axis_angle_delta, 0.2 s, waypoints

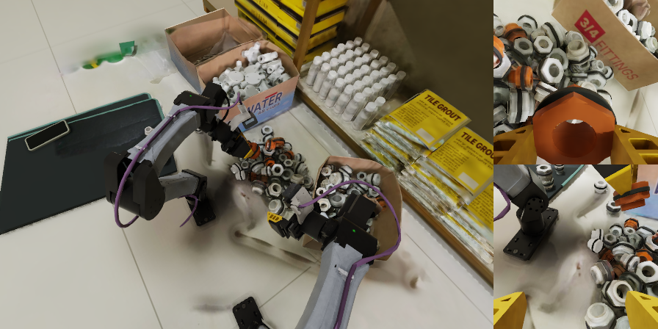R 196 30 217, -30 84 -45, 94 35 2, 66. L 210 236 189, 60 -52 -61, -20 -84 51, 42. Camera 33 -87 784, 22 41 -89, 89 -46 1

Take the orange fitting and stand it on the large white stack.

right position: -2.5 -1.9 0.3; rotation: -0.32 0.95 -0.03 2.1; gripper: 6.6
left position: -1.4 3.5 -0.6; rotation: 0.84 0.32 0.44 8.0; gripper: 3.7
